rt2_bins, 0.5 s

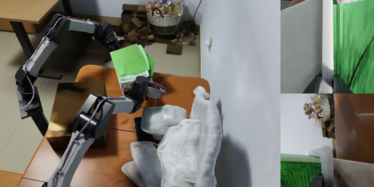R 568 77 81, 65 69 -33, -24 -23 -94, 10. L 539 351 94, 42 -86 -29, 14 -25 96, 10. Camera 166 -622 877, 31 60 -74, 89 -46 0

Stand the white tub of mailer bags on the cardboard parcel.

0 128 128 127 128 128 128 255 127 128 128 128 129 129 255
